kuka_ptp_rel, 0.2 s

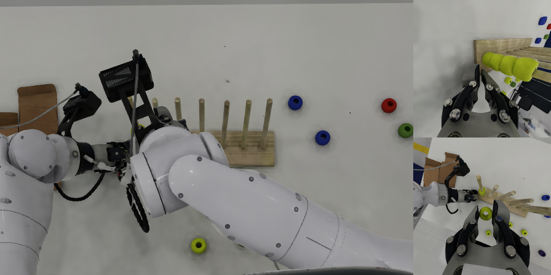R joints -25 -93 31 -76 -62 42 75, 517 100 226, 56 18 -81, 31 -95 0, 28. L joints 30 -81 -79 -21 39 -22 -62, 544 159 18, 21 -64 -74, -7 -77 64, 0. Camera 190 40 1052, 35 -3 -94, -8 -100 0

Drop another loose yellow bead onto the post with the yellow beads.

R: PTP_REL {A1 1.83, A2 -3.00, A3 0.82, A4 4.61, A5 0.34, A6 -0.99, A7 -0.92}
R: GRIP(16.2)
